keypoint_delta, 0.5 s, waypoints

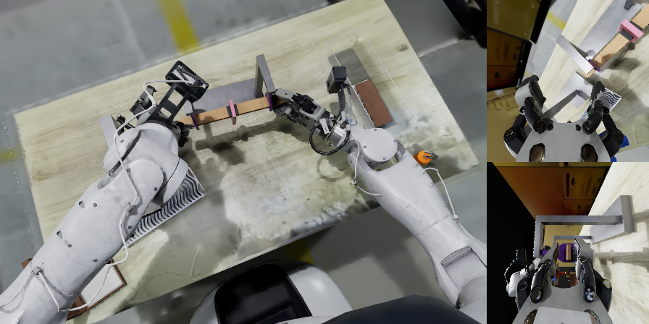R 80 768 370, -82 1 57, 2 100 1, 27. L -158 687 294, -7 74 67, 76 47 -45, 94. Camera 908, 0 96 26, 100 0 0

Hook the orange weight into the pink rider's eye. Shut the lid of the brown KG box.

R552498461502509505510518507 L468411445551461523524524492
